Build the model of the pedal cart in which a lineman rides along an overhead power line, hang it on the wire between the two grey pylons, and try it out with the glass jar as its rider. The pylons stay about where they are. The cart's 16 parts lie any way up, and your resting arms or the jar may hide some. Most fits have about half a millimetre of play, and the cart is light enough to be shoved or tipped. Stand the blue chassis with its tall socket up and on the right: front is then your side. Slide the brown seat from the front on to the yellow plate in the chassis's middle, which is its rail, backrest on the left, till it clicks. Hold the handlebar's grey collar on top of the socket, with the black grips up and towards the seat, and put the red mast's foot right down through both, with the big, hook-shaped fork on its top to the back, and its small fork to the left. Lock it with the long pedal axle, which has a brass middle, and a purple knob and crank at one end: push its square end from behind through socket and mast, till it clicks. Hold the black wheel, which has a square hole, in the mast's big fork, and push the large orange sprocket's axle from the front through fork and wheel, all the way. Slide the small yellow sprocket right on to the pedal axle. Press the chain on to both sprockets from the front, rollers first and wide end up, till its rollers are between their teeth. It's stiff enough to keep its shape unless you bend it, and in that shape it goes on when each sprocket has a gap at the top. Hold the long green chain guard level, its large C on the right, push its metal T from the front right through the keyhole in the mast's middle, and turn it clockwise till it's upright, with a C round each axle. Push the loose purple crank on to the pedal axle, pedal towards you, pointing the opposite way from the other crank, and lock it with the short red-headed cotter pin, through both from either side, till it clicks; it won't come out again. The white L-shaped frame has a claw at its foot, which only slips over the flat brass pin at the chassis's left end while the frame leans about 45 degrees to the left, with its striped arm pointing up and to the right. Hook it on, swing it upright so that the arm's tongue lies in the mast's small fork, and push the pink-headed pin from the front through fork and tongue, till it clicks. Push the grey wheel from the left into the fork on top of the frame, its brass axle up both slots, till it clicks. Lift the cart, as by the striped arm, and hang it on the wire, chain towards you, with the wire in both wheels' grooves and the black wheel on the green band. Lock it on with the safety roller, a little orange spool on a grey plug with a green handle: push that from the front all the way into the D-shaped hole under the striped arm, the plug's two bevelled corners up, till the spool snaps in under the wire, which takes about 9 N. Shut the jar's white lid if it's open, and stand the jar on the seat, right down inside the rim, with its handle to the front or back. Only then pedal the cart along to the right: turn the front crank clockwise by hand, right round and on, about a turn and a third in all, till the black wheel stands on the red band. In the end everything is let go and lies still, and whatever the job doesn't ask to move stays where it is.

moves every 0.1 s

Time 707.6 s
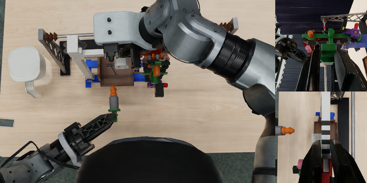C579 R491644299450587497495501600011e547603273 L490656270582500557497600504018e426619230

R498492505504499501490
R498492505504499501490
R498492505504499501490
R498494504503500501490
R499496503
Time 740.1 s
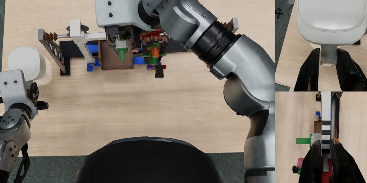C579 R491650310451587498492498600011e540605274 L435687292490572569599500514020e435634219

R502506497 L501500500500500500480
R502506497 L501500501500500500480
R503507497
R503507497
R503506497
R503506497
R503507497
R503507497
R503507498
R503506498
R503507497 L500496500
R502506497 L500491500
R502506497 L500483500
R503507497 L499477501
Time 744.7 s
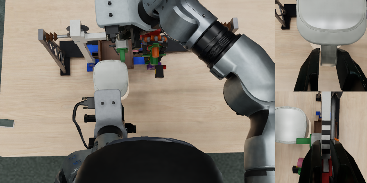C579 R491650310451587498492498600011e540605274 L487673280496572570600502504020e458648217

R502506497 L511497501501498499490
R503506498 L510496501
R502506497 L506497501
R502506497 L505496501
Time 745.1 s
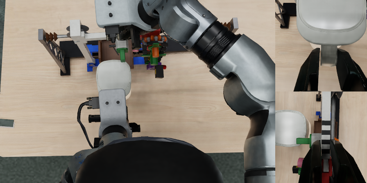C579 R491650310451587498492498600011e540605274 L488673280495572569600502505020e460648217

R502506497 L505496501
R502506498 L505496501
R503506498 L505496501
R503506498 L505496501
R502506497 L505496501
R502506497 L505496501
R502506497 L505496501
R502506497 L504496501
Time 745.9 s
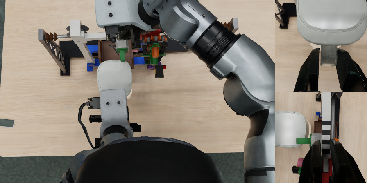C579 R491650310451587498492498600011e540605274 L489673280495572570600502505020e460648217

R502506497 L502497501
R503506498 L501497501
R502506498 L501498501
R502506497 L501498500
R502506497
R502506497
R503506498
R503506498
R502506497
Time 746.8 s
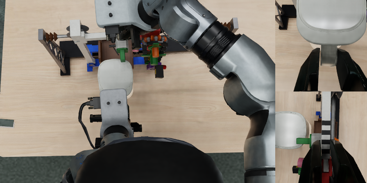C579 R491650310451587498492498600011e540605274 L489672280496571570600501505020e460648218

R502506497
R502506497
R502506498
R502506498 L500500504499499500490
R502506498499500499490 L499499507498498500490
R501505497 L499500513
R501504497 L497502516
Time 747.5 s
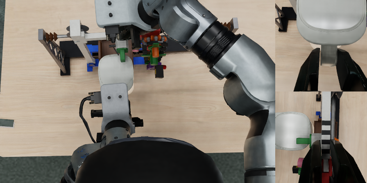C579 R491650310451587498492498600011e540605274 L489671283495571570600501506020e462649221

R501504498 L497503518
R501504498 L497503519
R501503498 L497503519
R501503498 L498502519
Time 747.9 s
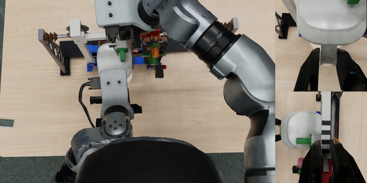C579 R491650310451587498492498600011e540605274 L489671290494571570600502507020e463650227

R501503498 L498502519
R501503498 L498502519
R501503498 L499502513
R501503498 L499501511
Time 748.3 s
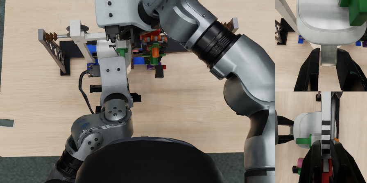C579 R491650310451587498492498600011e540605274 L488672295494572569600502507020e464649232

R501503498 L499500511
R501503498 L499499512
R501503498 L499500510e504500506
R501503499 L499500510
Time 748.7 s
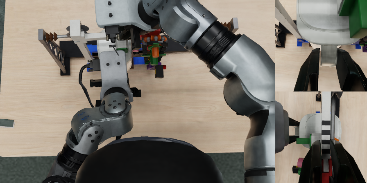C579 R491650310451587498492498600011e540605274 L489672298495573569600501506020e465649234

R501503499 L498499511
R501503499 L496499510
R500503498 L497499508
R500503498 L498499507
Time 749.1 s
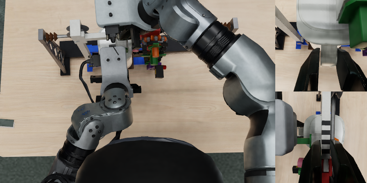C579 R491650310451587498492498600011e540605274 L488673300495573568600501506020e465649235

R501503498 L498498507
R501503498 L498498505
R501503498 L498497504
R501503499 L498497504
R501503499 L498497504
R501503498 L498497504
R501503498 L498497504
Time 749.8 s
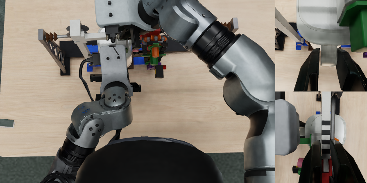C579 R491650310451587498492498600011e540605274 L488673301495573568600501507020e466649236

R501503498 L499497504
R501503499 L499498503
R501503498
R501503498
R501503498
R501503499 L499501502501501499490
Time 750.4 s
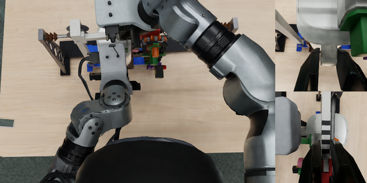C579 R491650310451587498492498600011e540605274 L488672301495572569600501507020e466649236

R501503498 L499503502
R501503498 L499504502
R501503498 L499506500
R501503498 L500507499
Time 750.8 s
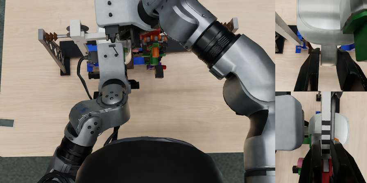C579 R491650310451587498492498600011e540605274 L488673302496572570600499506020e464649236

R501503499 L500507498
R501503499 L500507497499501500490
R501503499 L499506497
R501503498 L499505497498501501490
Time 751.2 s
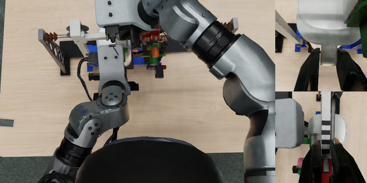C579 R491650310451587498492498600011e540605274 L487675302497572569600499505020e464649236

R501503498 L500505497
R501503498 L500505497
R501503498 L500505497
R501503498 L499505497
R501503499 L499505496
R501503499 L499505497
R501503499 L500505497
R501503498 L500505496
R500503498 L499505496
R501503498 L499505496
R501503499 L499505496
R501503498 L499505496
R501503499 L500505496
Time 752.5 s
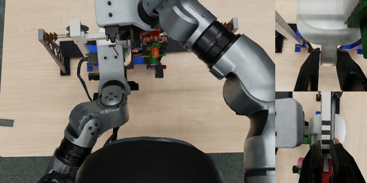C579 R491650310451587498492498600011e540605274 L487675302497572569600499506020e464649236

R501503498 L499505497
R501503499 L499504497
R501503498 L499504497
R501503498 L500504497
R501503499 L500504497
R501503499 L500504497
R501503498 L500504497
R501503498 L500504497
R501503498 L500504497
R501503499 L499504497
R501503498 L499504497
R501503499 L500503497
R501503498 L500503497
R501503499 L500504497
R501503498 L500503498
R499499500500500501490 L500502499
R497494501501500502490 L500500500500501500490
R498495501501500501514 L500500500500500500520
R498496501 L500500499500500500520
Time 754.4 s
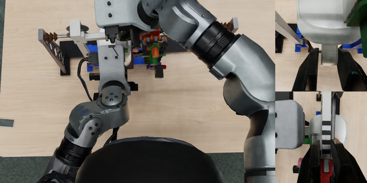C579 R491650309451587498492498600017e540605274 L487675302497572569600500505030e464649236

R498496502 L500500500500500500515
R498496503502500501492 L501498501
R498496503502500501491 L501497501
R499495503502500501495 L501497502
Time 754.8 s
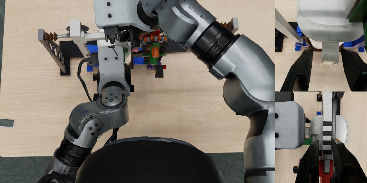C579 R491650309451587498492498600015e540605274 L487676301496573568600500505038e464649235

R499495502 L501497502
R499496502 L501497502
R499496503 L501497502
R500495503 L501497501
